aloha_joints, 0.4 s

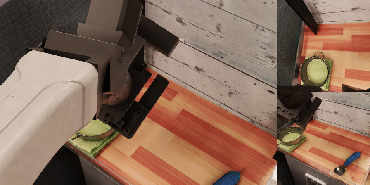R joints 20 64 44 -37 -4 20, 230 111 109, 50 25 -83, 8 -97 -25, 74. Camera -5 -131 587, 49 37 -79, 60 -80 0
[0.344, 1.109, 0.766, -0.637, -0.070, 0.353, 1.00]

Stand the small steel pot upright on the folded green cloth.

[0.333, 1.101, 0.791, -0.674, -0.083, 0.338, 1.00]
